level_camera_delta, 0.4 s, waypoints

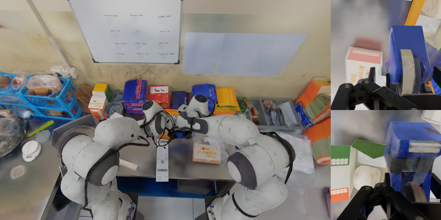R 116 1074 573, -19 98 -3, 13 0 -99, 61. L 59 1048 557, 45 89 2, -10 3 99, 88. Camera 1230, 0 82 57, 100 1 0

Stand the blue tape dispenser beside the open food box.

R500500500500500500460 L515521511503499502500
